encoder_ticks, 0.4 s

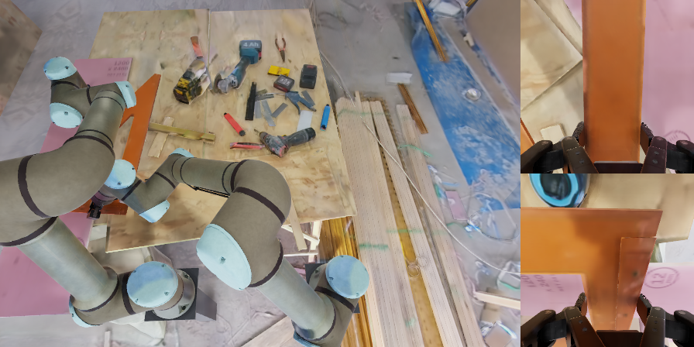R joints 147 -55 89 -161 -75 -24, 272 518 138, 8 62 -78, -100 7 -5, 64. L joints 103 -72 95 -117 -89 45, 563 539 152, 6 5 -100, 52 85 8, 67. Camera -139 -20 1036, 49 -2 -87, -4 -100 0
3718,1425,3057,220,1197,1770,64,3221,1230,3124,718,1041,2564,67

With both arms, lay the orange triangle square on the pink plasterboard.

3732,1458,3011,234,1197,1779,24,3253,1248,3113,718,1036,2590,26
